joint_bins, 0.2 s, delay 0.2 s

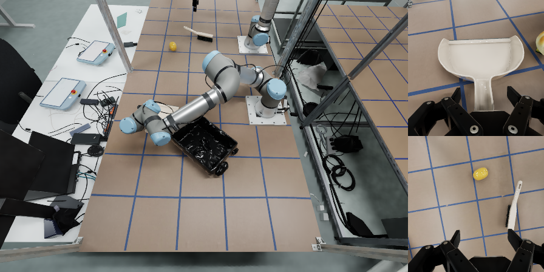R joints 90 -93 90 -93 -92 9, 500 -244 350, 7 -3 -100, -14 -99 2, 88. L joints -59 -146 -47 -105 63 141, 742 523 63, -12 -58 -81, -98 20 0, 87. Camera 453 1132 999, -3 -48 -87, -100 -1 3

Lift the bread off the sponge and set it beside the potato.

128 128 128 128 128 128 255 128 128 128 128 128 128 243
